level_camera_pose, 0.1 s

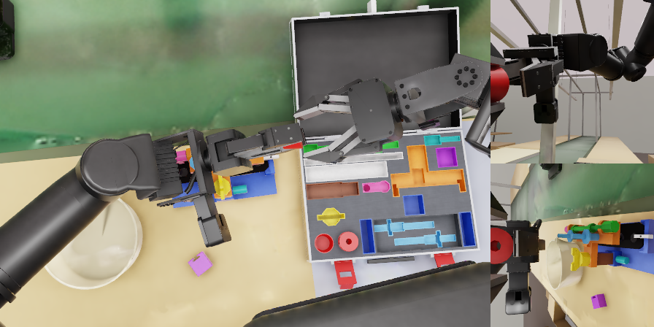R 90 628 140, -84 51 -18, 21 0 -98, 52. L 69 637 139, 94 -26 21, 25 97 6, 35. Camera 904, 0 99 15, 100 0 0
R522657285416551482521500402052 L517659285594474521525597506035

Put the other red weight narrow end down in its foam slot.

R521658285416551483520500402052 L517659285594474521525597506000
